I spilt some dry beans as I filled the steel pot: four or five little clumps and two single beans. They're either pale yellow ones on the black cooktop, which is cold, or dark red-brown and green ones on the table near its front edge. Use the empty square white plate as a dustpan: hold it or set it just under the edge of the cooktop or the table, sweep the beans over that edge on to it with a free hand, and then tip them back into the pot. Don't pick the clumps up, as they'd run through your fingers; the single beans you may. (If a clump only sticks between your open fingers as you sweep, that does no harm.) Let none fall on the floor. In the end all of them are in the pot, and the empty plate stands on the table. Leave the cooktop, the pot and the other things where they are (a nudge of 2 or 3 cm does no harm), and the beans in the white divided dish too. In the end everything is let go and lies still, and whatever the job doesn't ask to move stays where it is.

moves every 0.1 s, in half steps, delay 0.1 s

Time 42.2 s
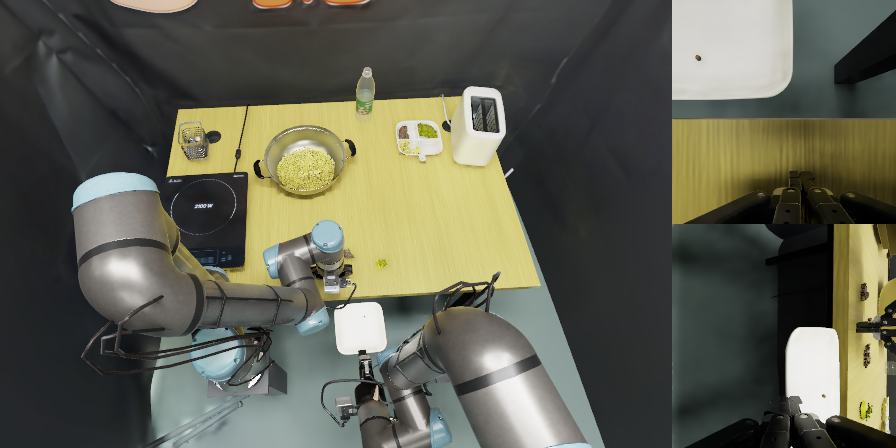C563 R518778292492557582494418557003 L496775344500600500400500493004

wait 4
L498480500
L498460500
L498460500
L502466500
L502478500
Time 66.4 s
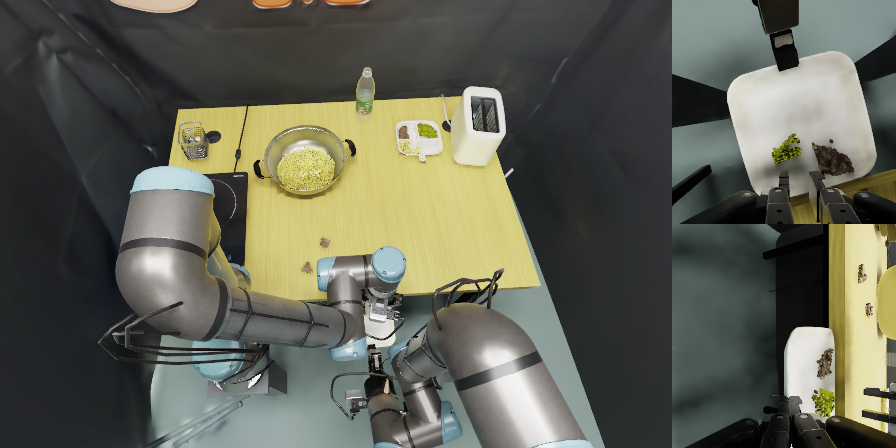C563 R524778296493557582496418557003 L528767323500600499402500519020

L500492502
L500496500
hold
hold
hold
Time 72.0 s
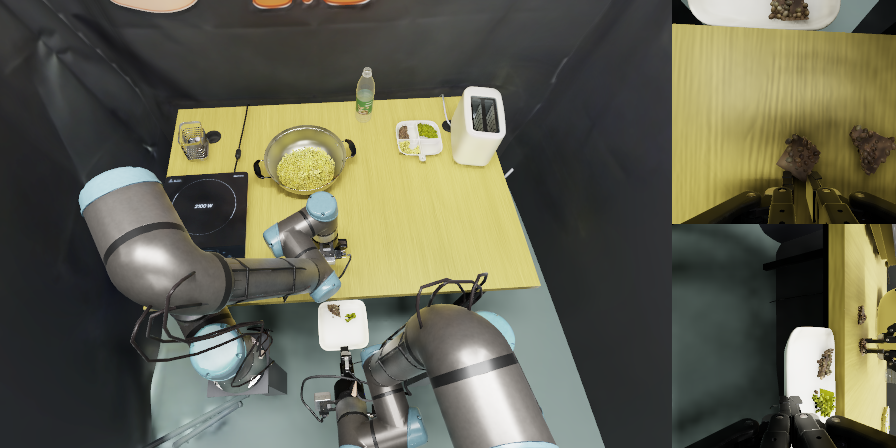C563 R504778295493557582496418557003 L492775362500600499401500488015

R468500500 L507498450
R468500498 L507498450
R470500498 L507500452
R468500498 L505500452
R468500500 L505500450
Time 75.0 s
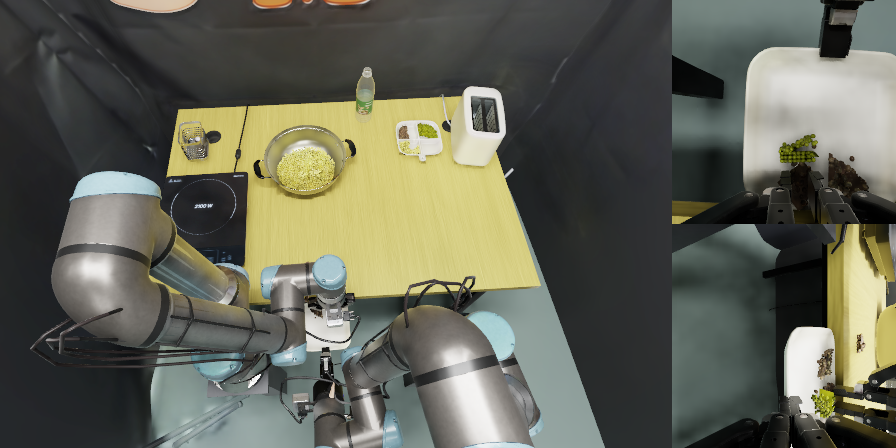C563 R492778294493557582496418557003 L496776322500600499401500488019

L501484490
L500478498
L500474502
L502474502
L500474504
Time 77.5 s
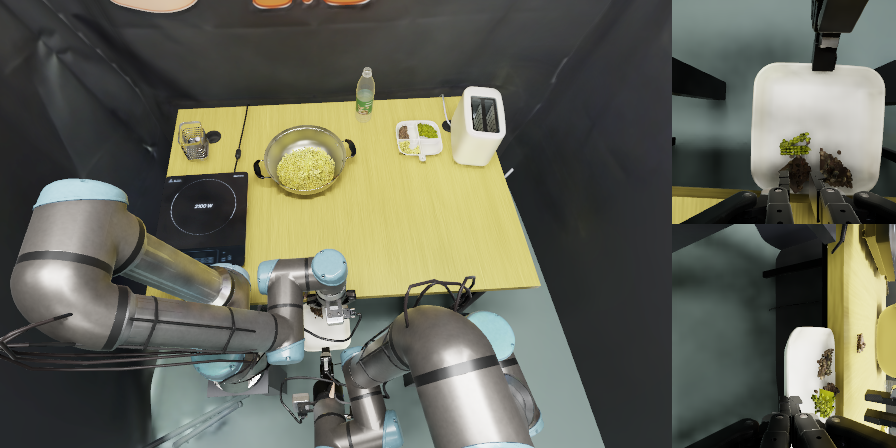C563 R492778294493557582495418557003 L496766322500600499401500488020

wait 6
L499500508
L494498534500496500500
L483498571500492500500
L466500612500486500500
L446500649500482500500
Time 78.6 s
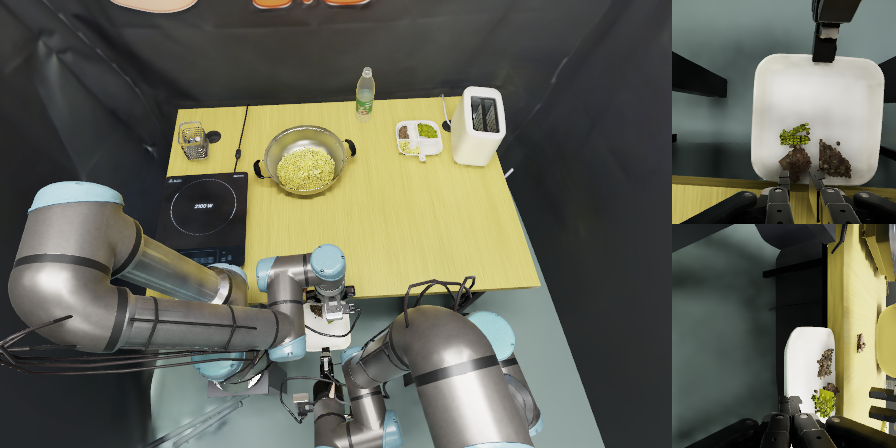C563 R492778294493557582495418557003 L496766326500600500401500487020

L422504675500480500500
L403506686500478500500
L389508679500480500500
L389508657500482500500
L406508618500486500500
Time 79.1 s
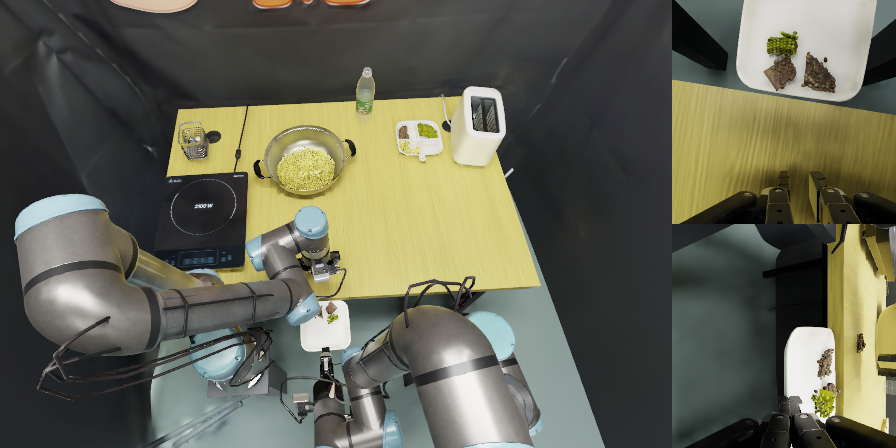C563 R492778294493557582495418557003 L484766351500600500403500477020

L432506578500490500500
L459506545
L478504523
L489502511
L496502504
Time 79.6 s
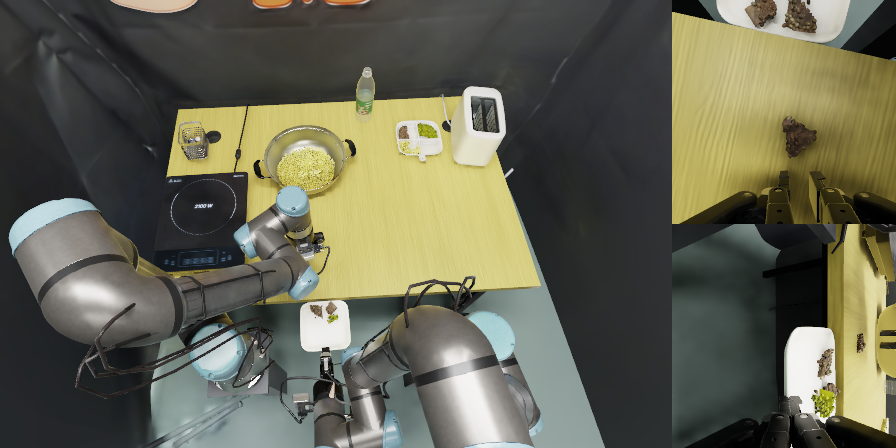C563 R492778294493557582495418557003 L475767362500600500404500472020

hold
hold
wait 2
L502512500500502500495
R498500500 L502524500500502500495
L502536502500502500495
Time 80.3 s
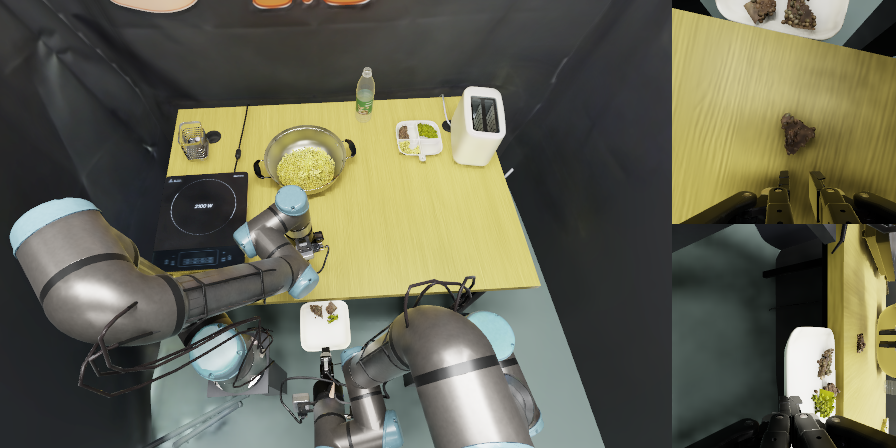C563 R492778294493557582495418557003 L474767363500600500404500472020

R498502500 L500540500
R498502500502500500498 L500538498
L500534496
R498502500 L501526490
L503520484500502500500
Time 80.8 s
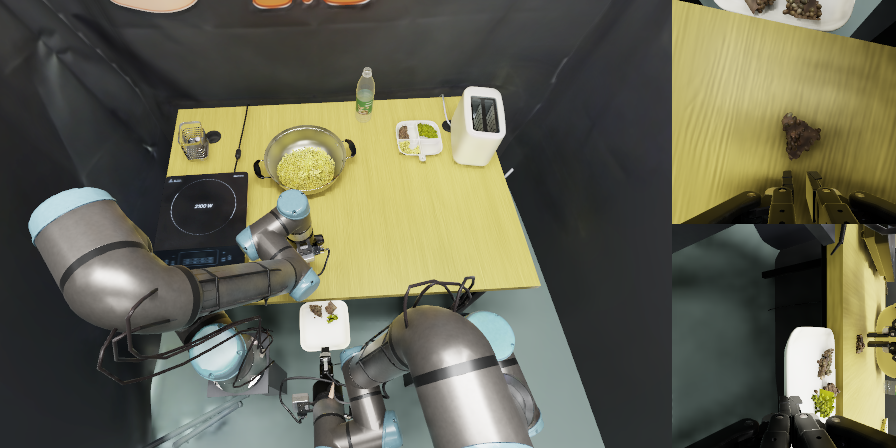C563 R491778294493556582496417556003 L475772363500600500404500472015

L506512474
R498502500502500500498 L508508466
L511504459
L513502455
R498500500502500500498 L513500453
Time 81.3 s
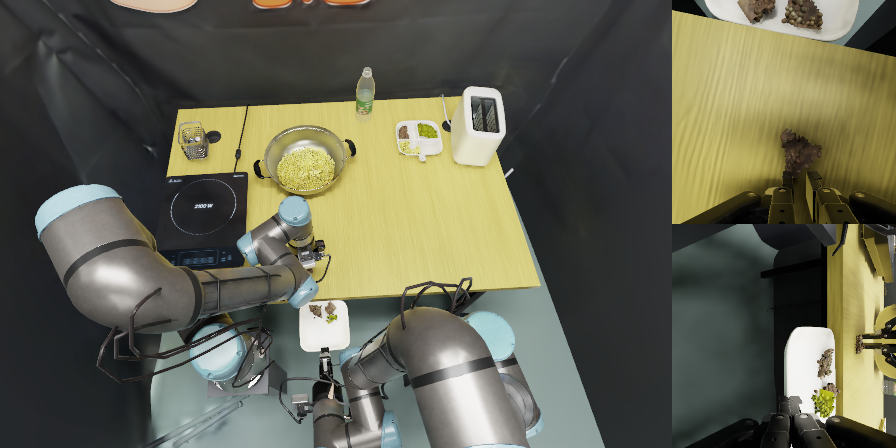C563 R491778294493556583496417555003 L476774359500600500404500473015

L513500451
R498500500502500500498 L513500451
L511500451
R498500500502500500498 L511500451
L511500451
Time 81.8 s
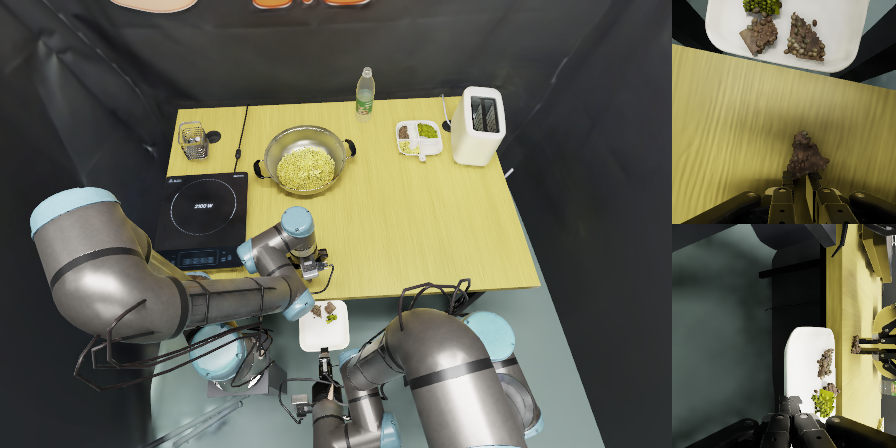C563 R491778294493555583496416555003 L478774352501600500404500473015

R498500500504500500498 L511500451
L511500451
L511500451
R498502500 L511500453
L511500453
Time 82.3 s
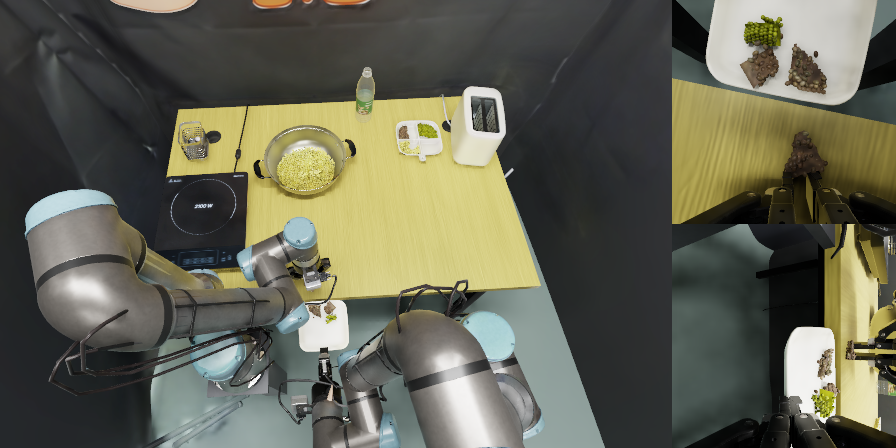C563 R491778294493553584496415553003 L480774345501600500404500473015

L511500453
L511500451
L511500451
L509500461
L509500461
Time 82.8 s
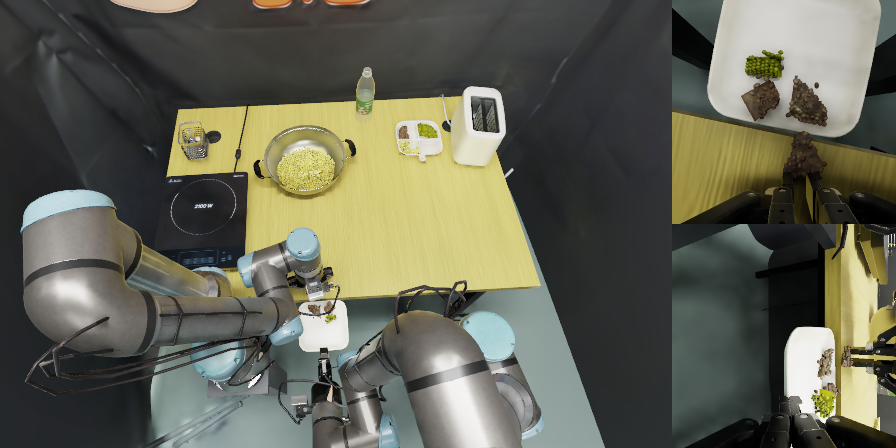C563 R490778294493553585496415553003 L482774338501600500404500473015

L509500461
L509500457
L509500455
L511500453
L511500451
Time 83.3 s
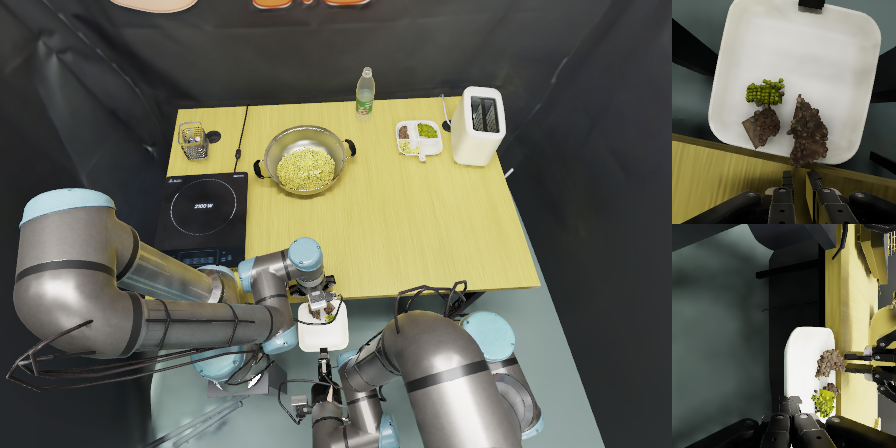C563 R490778294493553584496415553003 L483774332501600500404500473015

L511500451
L509500463
L506502464
L506504464
L507504462500500502505
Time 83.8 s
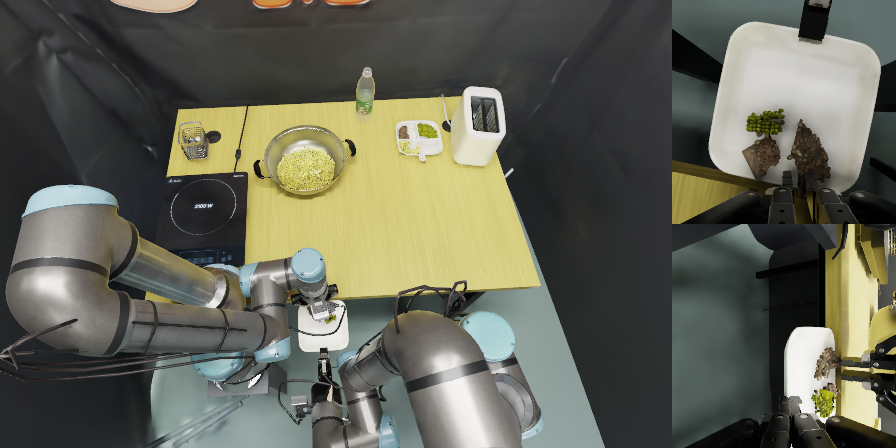C563 R490778294493553584496415553003 L485774325501600500404500473015

L509502463500500502505
L509502463500500500505
L506500470500500500505
L503494482
L501488490
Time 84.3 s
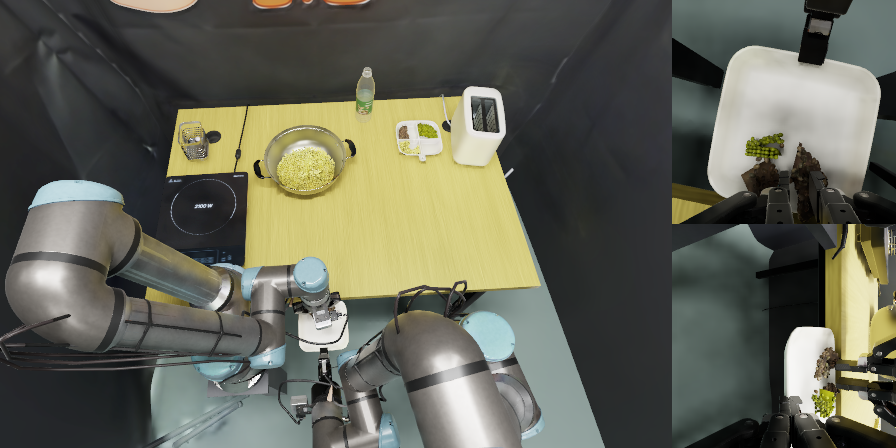C563 R490778294493553584496415553003 L486775320500600500404500473020

L498482498
L498478502
L500476502
L500478504
L498480504
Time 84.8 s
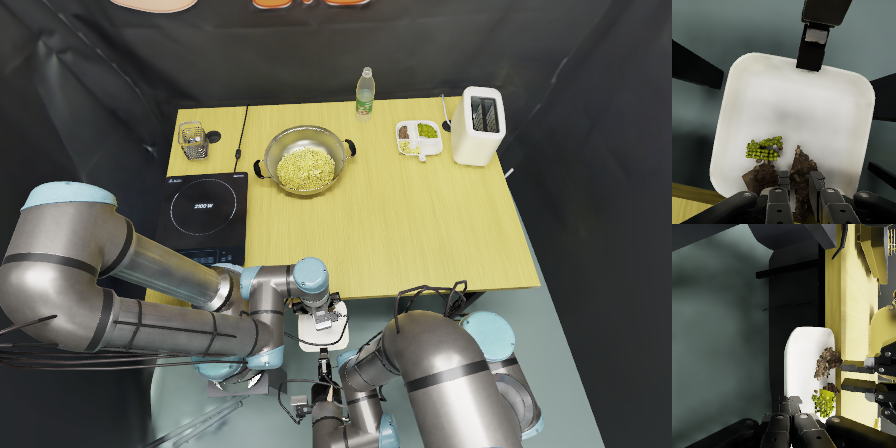C563 R490778294493553584496415553003 L486772320500600500404500473020

L498482504
L498484504
L500484504
L500486502
L500488502
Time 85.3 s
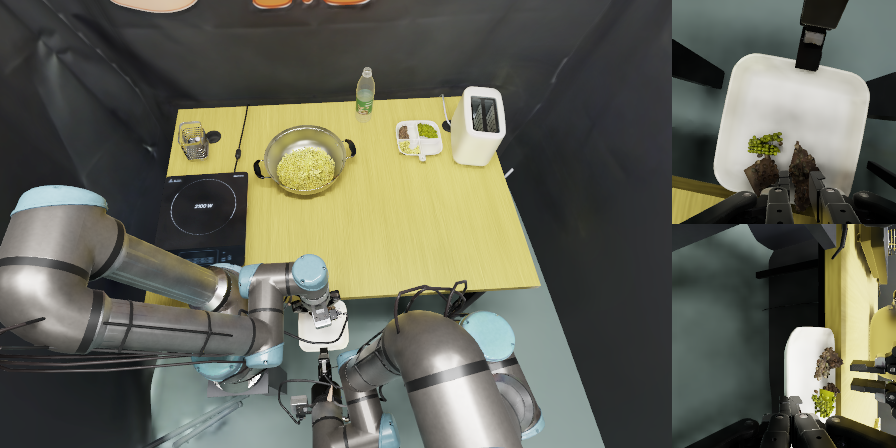C563 R490778294493553584496415553003 L486770320500600500404500473020

L500488502
L500490502
L500490502
L500490502
L500490502
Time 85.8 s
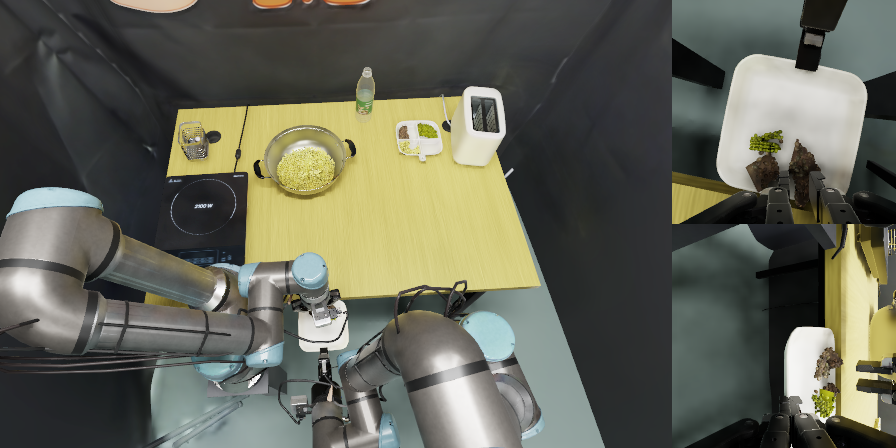C563 R490778294493553584496415553003 L486768320500600500404500473020

L500490502
L498490502
L498492502
L498492502
L500492502
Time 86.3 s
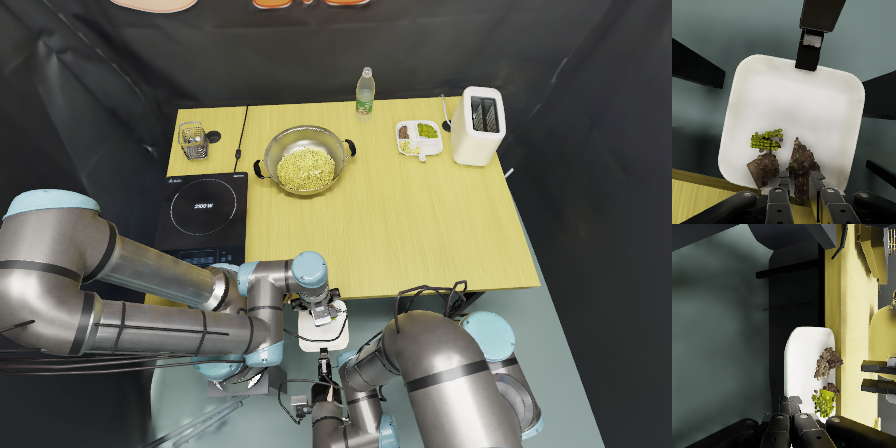C563 R490778294493553584496415553003 L486767321500600500404500473020

L500492502
L500494502
L500496500
hold
hold
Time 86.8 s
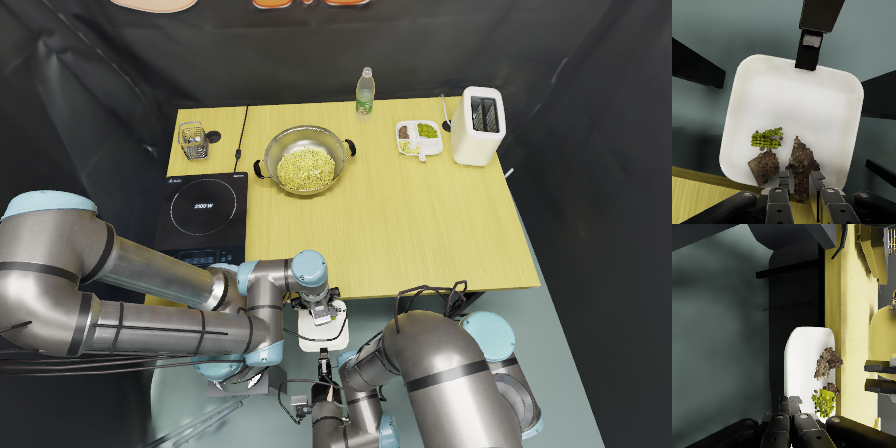C563 R490778294493553584496415553003 L486766321500600500404500473020

hold
R500496498 L496488504
R500494496 L493478508
R500492496502500500498 L489468511
R500490494 L487462515
R499488492 L485458517
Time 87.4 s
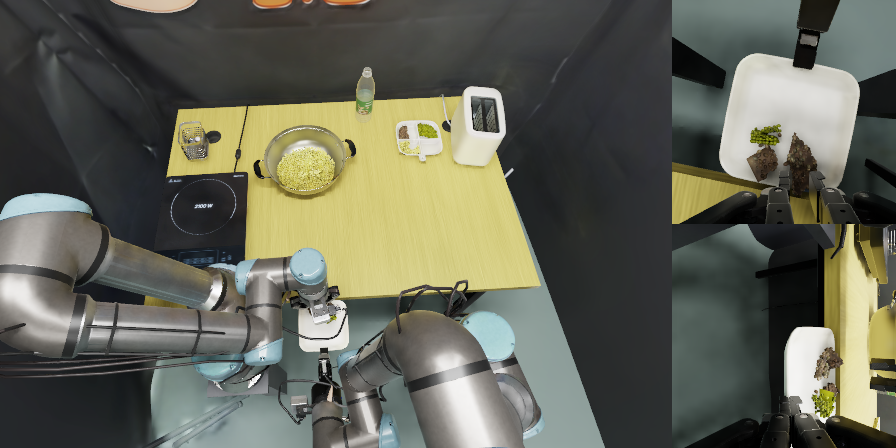C563 R491778294493553585496415553003 L485764322500600500404500473020

R499488492504500500498 L485456517
R499488492 L485456517
R499486492 L485456517
R501484490 L483458517
R501484492504500500498 L485464515
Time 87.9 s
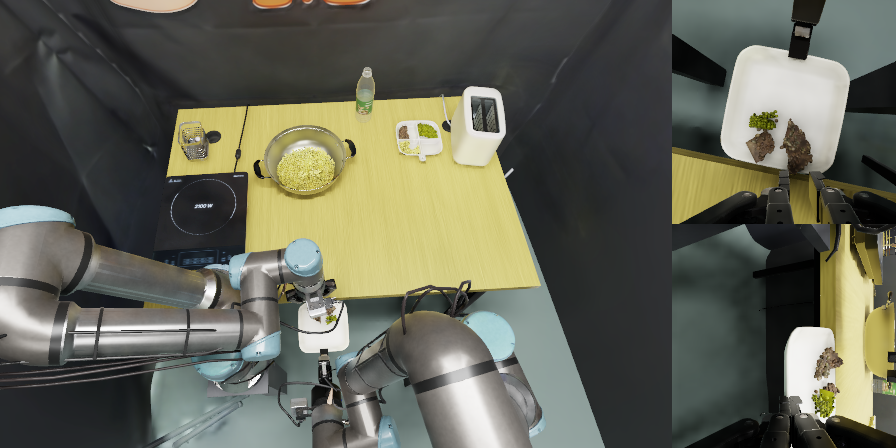C563 R491776293493552585496414552003 L483757324500600500404500473020

R500476494 L477460518
R498470498506500500498 L470456522
R498458506506500500498 L460454525500500500506
R497448512508500501498 L452452529500500500506
R499456516506500500498 L452458527500500500515
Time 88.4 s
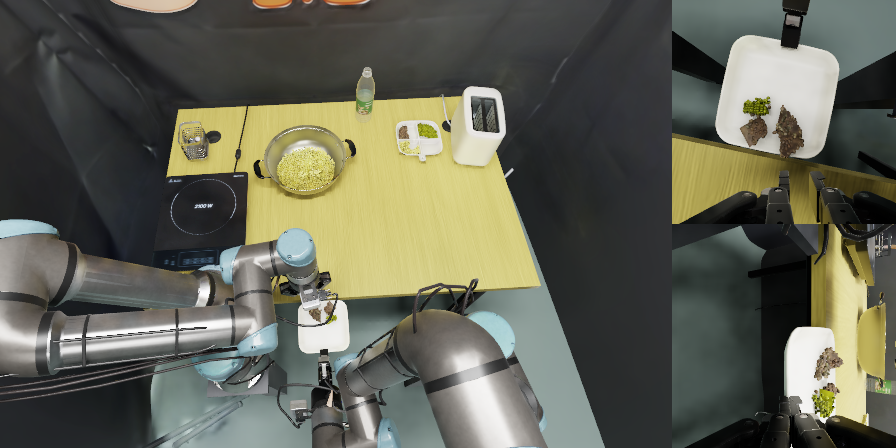C563 R491772292493550586496413550003 L479751327500600500404500473020

R499464518 L452464525500500500515
R501476520 L454470521500500500512
R501482520504498500498 L457474519500500500509
R501486518 L459476519
R501488518 L461476519
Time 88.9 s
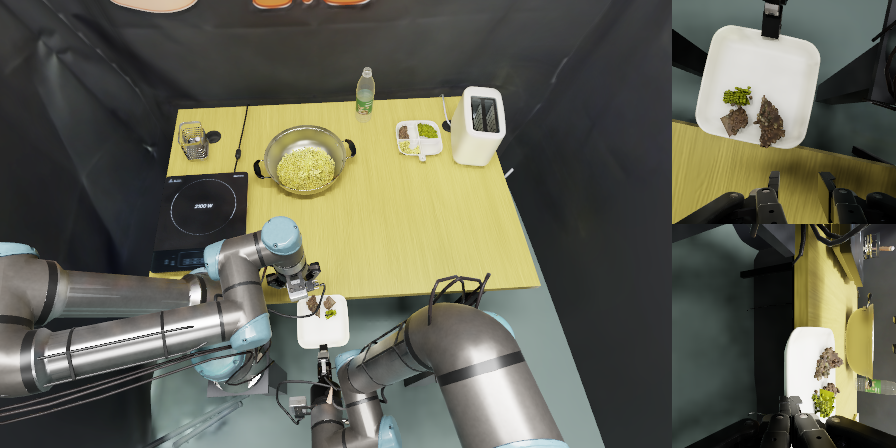C563 R491767295493548588496412548003 L472746331500600500404500473035

R501490518 L461476519
R501492516 L469480514
R500492522 L469480514500500500509
R502490530500498500498 L469482514500500500509
R501490538 L467480516500500500509
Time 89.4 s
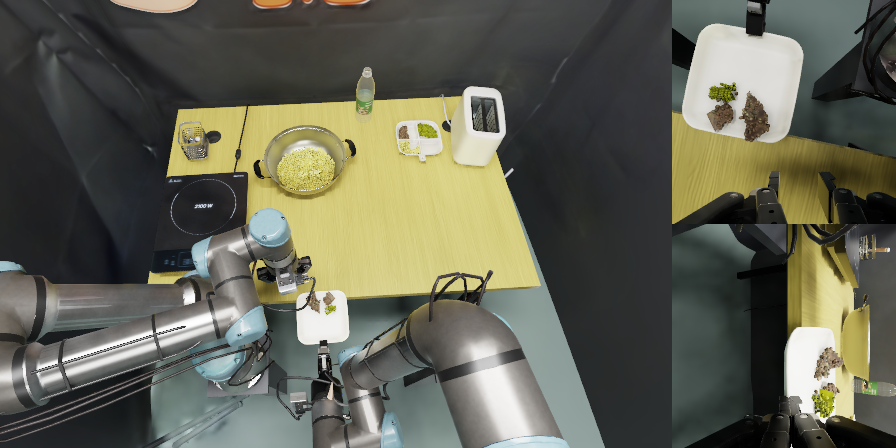C563 R491766297492547588496412547003 L467742333500600500404500473035

R503490544 L465480516500500500509
R503490546500496500498 L465478516
R503488548 L465478516
R503490548 L463478515
R503490548500496500498 L465480516
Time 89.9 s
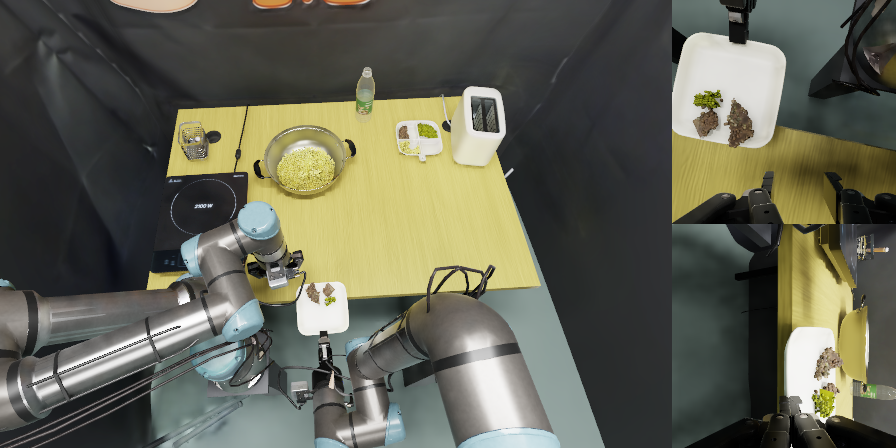C563 R491764304491547588495412547003 L462739336500600500404500473044

R503492548 L465480518500500500509
R503492548500496498498 L465480518500500500509
R503492548 L465478518500500500509
R503490550500496498498 L465478518500500500509
R503490550 L463478515
